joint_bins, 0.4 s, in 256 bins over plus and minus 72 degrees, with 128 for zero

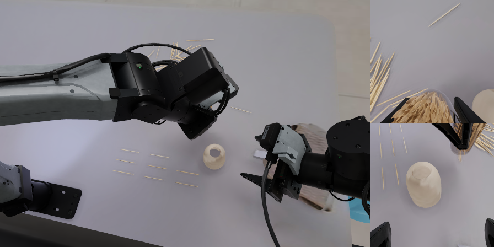R joints 53 76 28 11 -20 -12, 165 -86 87, 18 80 -57, 97 -24 -3, 82. L joints -59 108 79 -38 -7 -12, 245 34 78, 30 -28 -91, -71 -70 -2, 39. Camera 47 -9 550, 34 16 -93, 19 -98 -10

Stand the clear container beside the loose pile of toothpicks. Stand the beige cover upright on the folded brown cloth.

149 157 148 126 157 149 218 134 141 136 135 135 140 81
